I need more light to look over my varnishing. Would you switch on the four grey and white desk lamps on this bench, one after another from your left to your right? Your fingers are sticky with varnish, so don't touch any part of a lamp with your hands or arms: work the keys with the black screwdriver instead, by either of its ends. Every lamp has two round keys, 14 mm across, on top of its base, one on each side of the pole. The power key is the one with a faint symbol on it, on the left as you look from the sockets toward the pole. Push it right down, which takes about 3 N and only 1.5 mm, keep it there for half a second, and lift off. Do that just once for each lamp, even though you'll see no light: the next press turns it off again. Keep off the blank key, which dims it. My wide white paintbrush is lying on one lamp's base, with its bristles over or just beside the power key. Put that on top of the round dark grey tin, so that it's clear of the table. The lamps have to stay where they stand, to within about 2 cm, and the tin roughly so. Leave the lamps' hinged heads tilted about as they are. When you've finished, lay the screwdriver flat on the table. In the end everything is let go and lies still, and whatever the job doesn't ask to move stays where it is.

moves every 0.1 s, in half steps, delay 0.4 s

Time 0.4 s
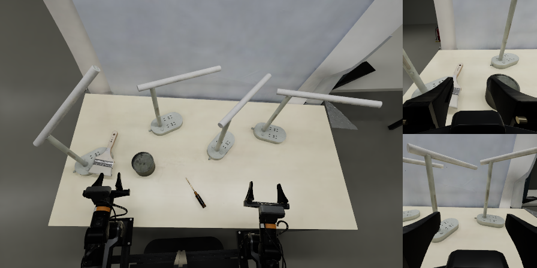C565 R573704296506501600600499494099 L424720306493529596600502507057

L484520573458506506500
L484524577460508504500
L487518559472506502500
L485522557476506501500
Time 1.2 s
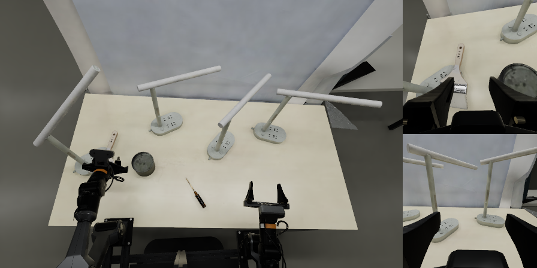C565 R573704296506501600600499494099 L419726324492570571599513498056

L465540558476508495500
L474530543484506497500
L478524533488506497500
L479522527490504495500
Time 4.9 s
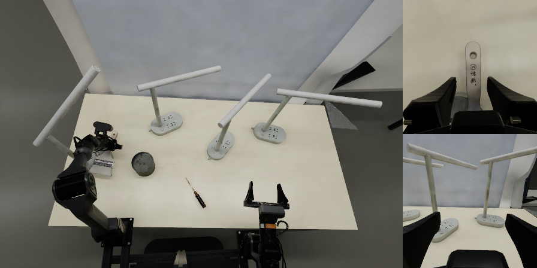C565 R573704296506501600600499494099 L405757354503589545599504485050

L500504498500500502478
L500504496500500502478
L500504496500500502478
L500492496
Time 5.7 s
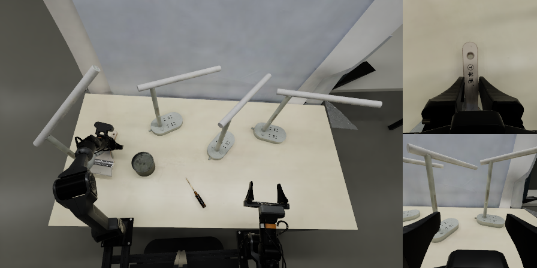C565 R573704296506501600600499494099 L405757354503589545599505485023

L576424492488494495490
L568442490488494495490
L569454486490490497490
L575460486494488498490
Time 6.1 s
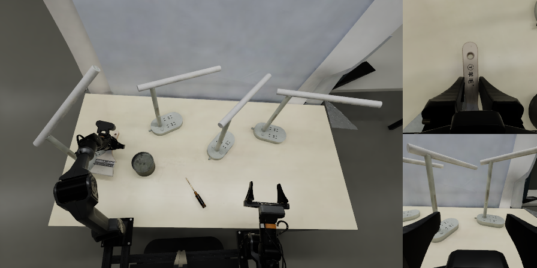C565 R573704296506501600600499494099 L410752352504591541599503484023

L573462488496488500490
L574464492504488500490
L570466496510490499490
L566468498512490499490
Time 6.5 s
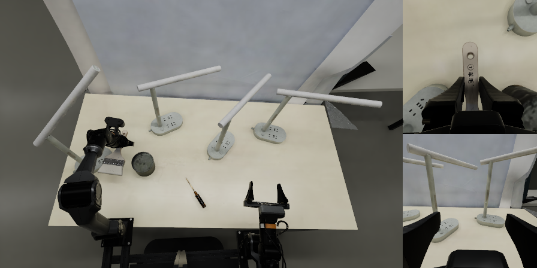C565 R573704296506501600600499494099 L421746350505594535599500486023

L546474500512492499490
L538482502512494499490
L532486502512494497490
L530488502510496497490
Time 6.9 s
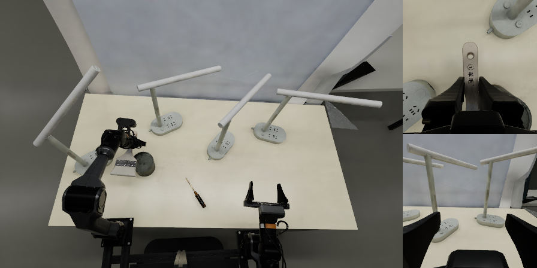C565 R573704296506501600600499494099 L436742348502594534600501492023

L526486503510496497490
L522484503508496498490
L518484503508496498490
L518484503508498498490
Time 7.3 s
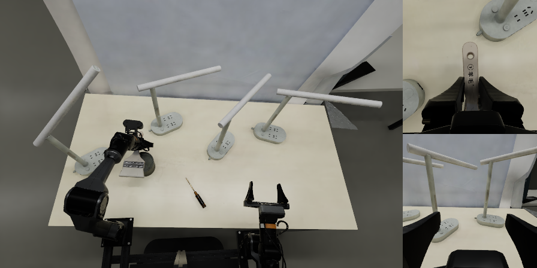C565 R573704296506501600600499494099 L442742347501592538600501495023

L516486503508498498490
L518486503508498498490
L512484503508498498490
L506482504506498498490
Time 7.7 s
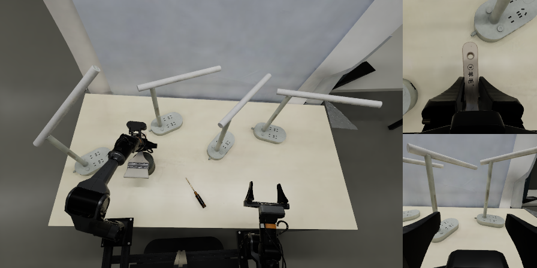C565 R573704296506501600600499494099 L446743347501592540600501496023

L500482506
L500482506
L500482506
L500482506
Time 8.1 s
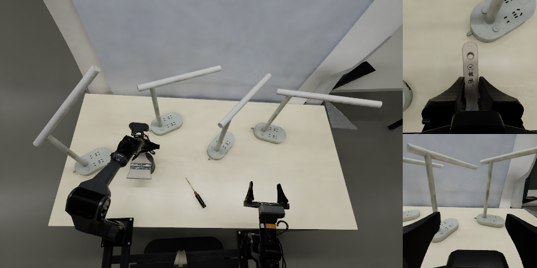C565 R573704296506501600600499494099 L449743347501591541600500497023

L500484506
L500488506
L500490504
L500494502
hold
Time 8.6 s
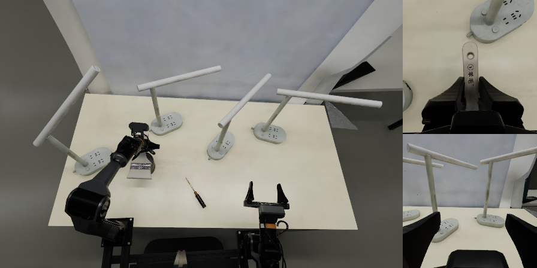C565 R573704296506501600600499494099 L449742347501591542600500497023

hold
hold
hold
L500508502502502502490
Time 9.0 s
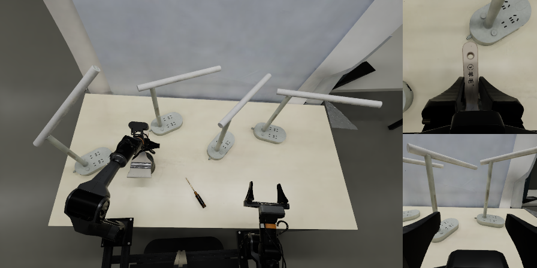C565 R573704296506501600600499494099 L449741347502590543600500497023

L500518504502504502490
L502520504
L502524502
L500528498
L500528498
L500524496
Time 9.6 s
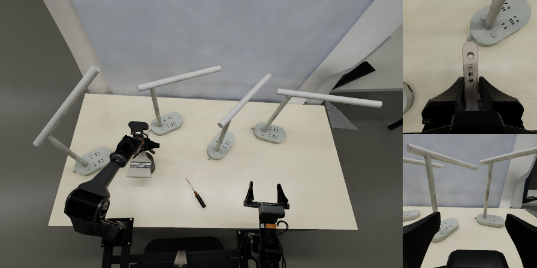C565 R573704296506501600600499494099 L449741348501589545600500497023

L500522498
L500520498
L500518498
L500518496498502500528
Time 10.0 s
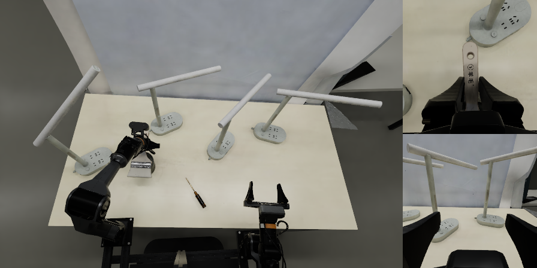C565 R573704296506501600600499494099 L449742348502589545600500496023

L500518496498500500528
L500514496498500500521
L500510498
L500506498
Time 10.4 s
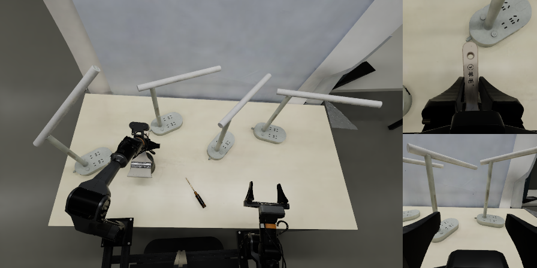C565 R573704296506501600600499494099 L449743348502589545600500496026

hold
hold
L500474502
L500448502502500502500
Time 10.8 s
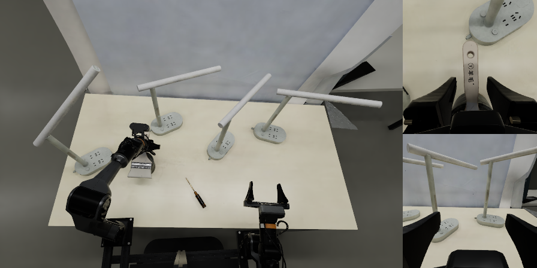C565 R573704296506501600600499494099 L449745348502589545600500496049

L518440491500514508495
L535438482501528514495
L549456473499540520500
L550472469497544522500
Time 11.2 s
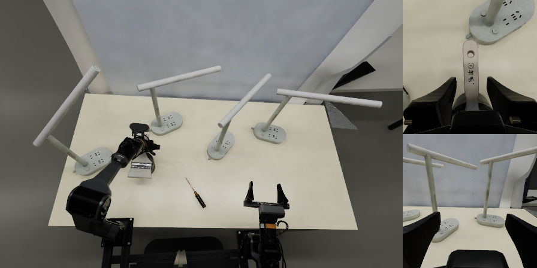C565 R573704296506501600600499494099 L449745348502590544600500496049

L548484467497544522500
L548486467497546522500
L546488469497546522500
L544488470499546524500
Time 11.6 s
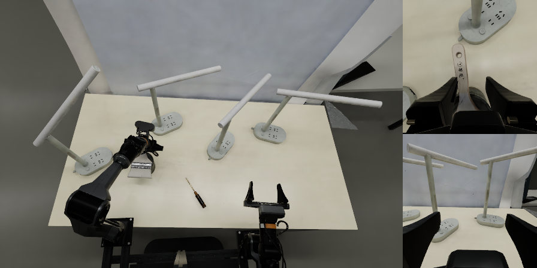C565 R573704296506501600600499494099 L454738345502590543598507482045

L544492468499546524500
L542494468497546524500
L542498466497544524500
L540500466497544524500
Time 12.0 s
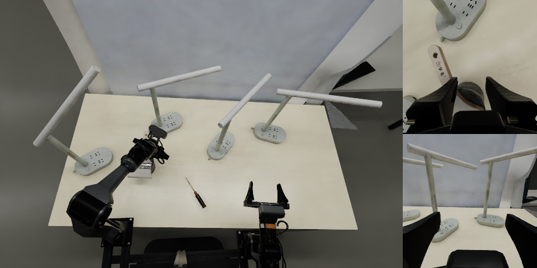C565 R573704296506501600600499494099 L462738340502592540589517457045

L538504466497544524500
L538504466497546524500
L536506466495546524500
L536506466495546524500
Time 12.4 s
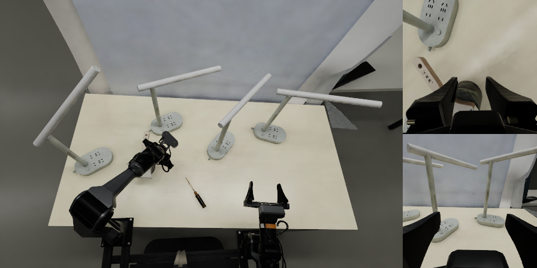C565 R573704296506501600600499494099 L470738334501592539572526436045

L536506466497544524500
L536506464497544524500
L534508464497544526500
L534508464497544526500
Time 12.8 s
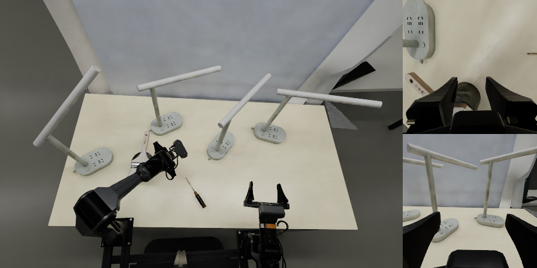C565 R573704296506501600600499494099 L477740329499593537550532420045

L534508466497544526500
L534508464495544526500
L534508464495544524500
L534508464497546524500
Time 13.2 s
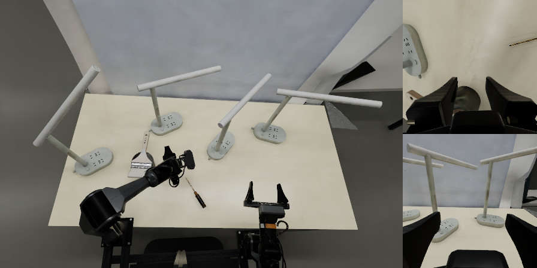C565 R573704296506501600600499494099 L483742323497593536525536410045

L534506464497546524500
L536506466497546526500
L536504466497544526500
L536504464499544524500
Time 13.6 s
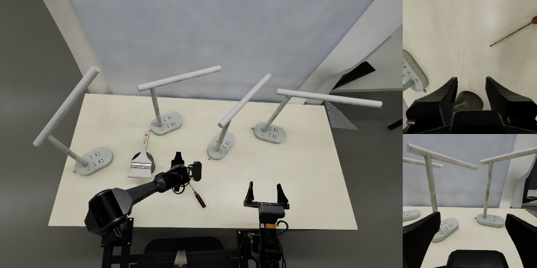C565 R573704296506501600600499494099 L489744317494594535497535406045

L534502462499546524500
L536500462499546524500
L536500462501546522500
L536498462501546522500
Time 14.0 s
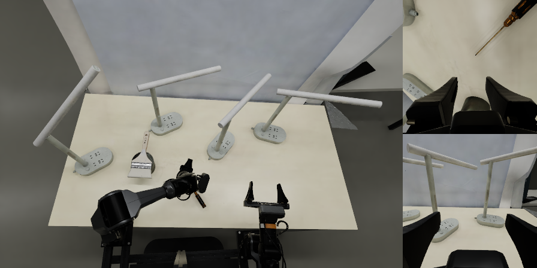C565 R573704296506501600600499494099 L495746312492593535472532409045

L536500462501546522500
L536498460501546524500
L536500460501544524500
L530502462501540522500
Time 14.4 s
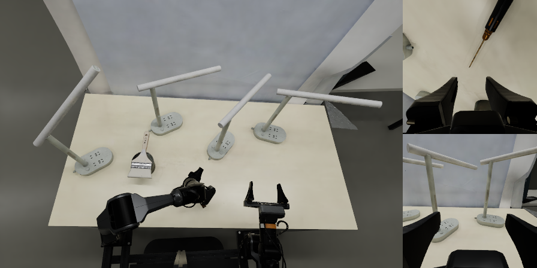C565 R573704296506501600600499494099 L503748305491592537443526422045

L522500471503530518500
L515504479503522516500
L509506485501516514500
L507508488501514512500
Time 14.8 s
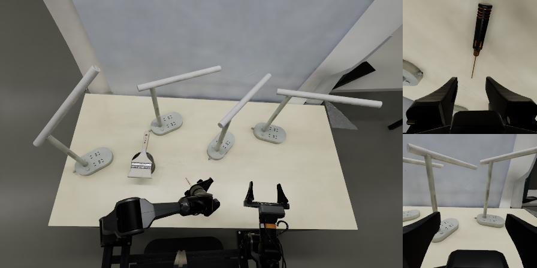C565 R573704296506501600600499494099 L509749299491592539425520437045

L505506490501512512500
L505506490501510512500
L505504490501510510500
L503504490501510510500
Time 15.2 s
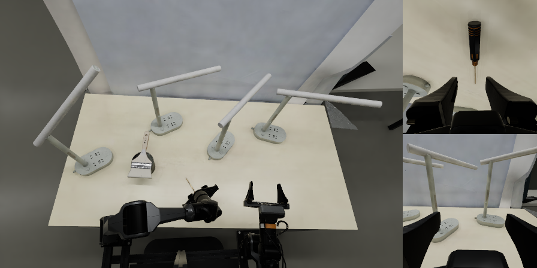C565 R573704296506501600600499494099 L513751294490591541415513449045

L502502492503508510500
L502498496502506508500
L500494498502504506500
L498492500
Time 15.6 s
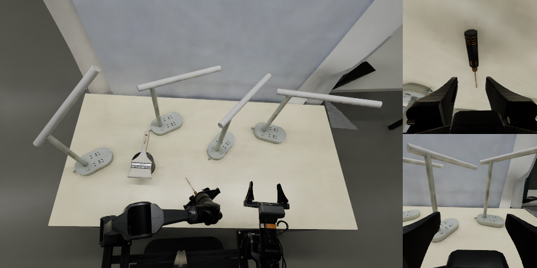C565 R573704296506501600600499494099 L514754293488590541412510453045

L496492500
L496492500
L496492500
L498492500
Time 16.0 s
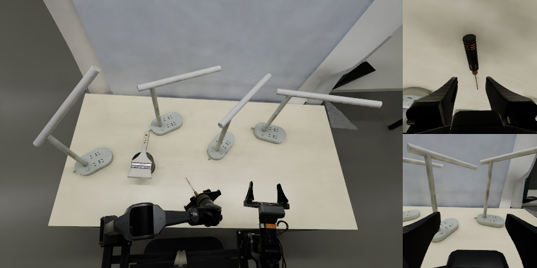C565 R573704296506501600600499494099 L515755292488590542410508456045

L500494500
hold
hold
hold
hold
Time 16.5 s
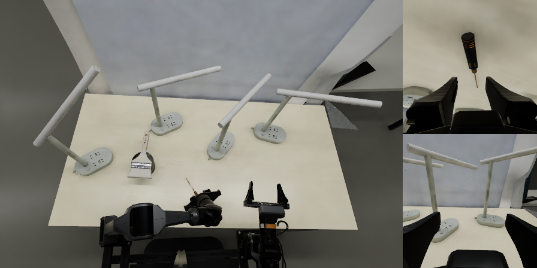C565 R573704296506501600600499494099 L514754292486590542410507457045

L500516498498500502493
L502532498498498506493
L504544496498498508500
L504548496496498508500
L504540496
L504534498
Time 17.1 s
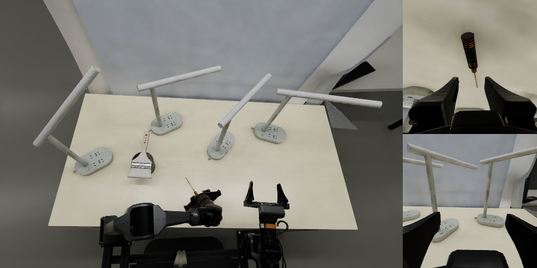C565 R573704296506501600600499494099 L514755292485589542410506457040

L506528498
L506524498
L504518498
L502516498
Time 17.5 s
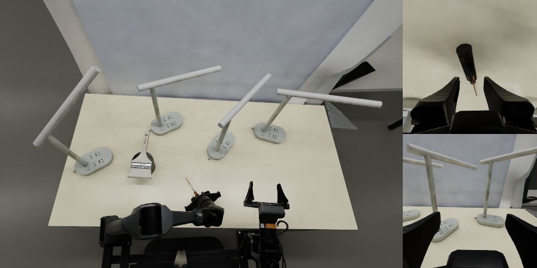C565 R573704296506501600600499494099 L514761292480589542410500457039

L500512498
L500510498
L498508498
L498508498
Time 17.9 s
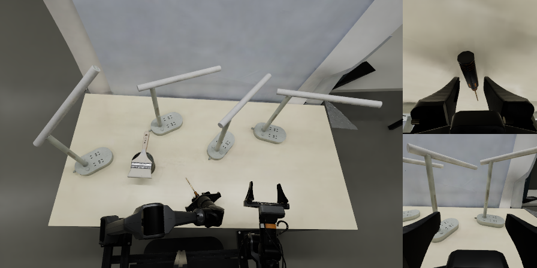C565 R573704296506501600600499494099 L515764291481589541410500457039

L498510498500498498462
L498508498500498498462
L498506500500500500478
L498504498500500500482
L498504498500500500482
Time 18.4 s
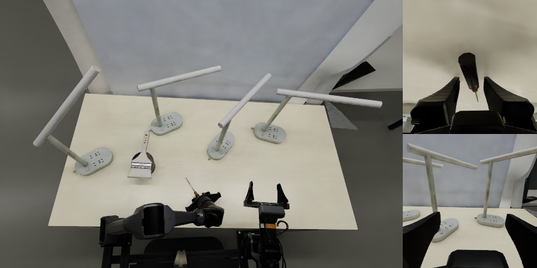C565 R573704296506501600600499494099 L515765291481589541410501457031

L498504500500500500482
L496488500
L496474500
L509458483500502494490
